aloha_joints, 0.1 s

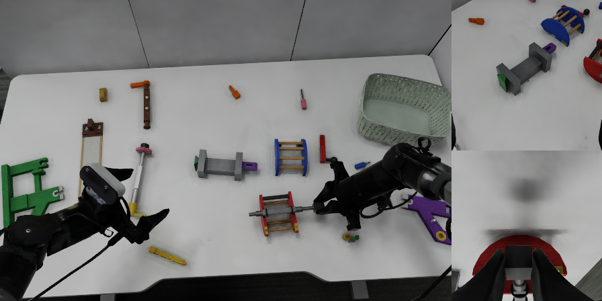R joints 2 99 -44 39 49 59, 252 -192 66, -4 49 -87, -100 -8 1, 18. L joints -1 60 -28 -66 39 92, 248 166 202, 52 -60 -60, -75 -66 0, 100. Camera 14 11 861, 43 0 -90, -4 -100 -2
[-0.014, 1.040, -0.493, -1.143, 0.675, 1.601, 1.00, 0.027, 1.735, -0.772, 0.684, 0.859, 1.023, 0.18]

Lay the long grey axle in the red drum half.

[-0.014, 1.040, -0.493, -1.143, 0.675, 1.601, 1.00, 0.022, 1.748, -0.763, 0.699, 0.841, 1.004, 0.00]
